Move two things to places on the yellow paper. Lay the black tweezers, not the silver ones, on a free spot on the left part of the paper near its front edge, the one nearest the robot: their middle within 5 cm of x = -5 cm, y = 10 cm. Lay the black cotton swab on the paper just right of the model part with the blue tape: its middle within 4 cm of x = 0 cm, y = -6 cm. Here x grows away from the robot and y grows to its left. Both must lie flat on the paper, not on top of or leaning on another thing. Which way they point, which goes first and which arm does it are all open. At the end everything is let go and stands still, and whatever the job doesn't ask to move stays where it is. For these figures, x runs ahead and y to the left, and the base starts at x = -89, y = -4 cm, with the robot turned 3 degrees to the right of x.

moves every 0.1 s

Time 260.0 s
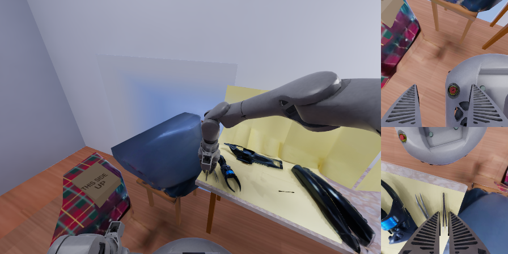C530 R522656399505598521403500525020e569537325 L431704324500595533600500500118e426601222 E500530

hold
hold
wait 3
R501488501
R502477500
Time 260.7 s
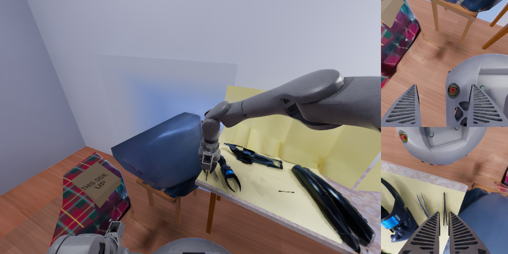C530 R523654399505598521403500524020e570535325 L431704324500595533600500500118e426601222 E500530

R504463500
R504453499
R514461497499506501500
R523472494498512502500
